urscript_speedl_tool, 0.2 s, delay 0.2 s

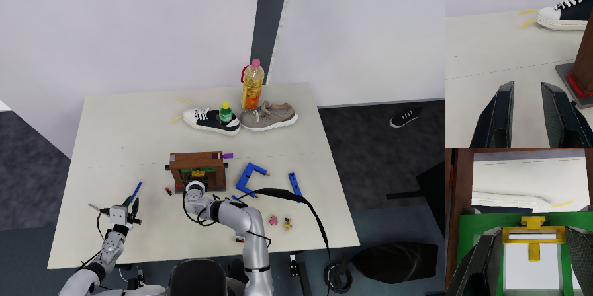R -86 895 360, -1 65 76, -100 0 -1, 45. L -306 884 269, 15 20 97, 99 3 -16, 21. Camera 1035, 0 88 47, 100 -1 0

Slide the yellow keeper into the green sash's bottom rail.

speedl(in_tool([-0.015, -0.007, 0.008, 0.00, 0.00, 0.00]), a=5) # right
rq_move(255) # right
speedl(in_tool([0.000, 0.000, 0.000, 0.00, 0.00, 0.00]), a=5) # left
rq_move(192) # left
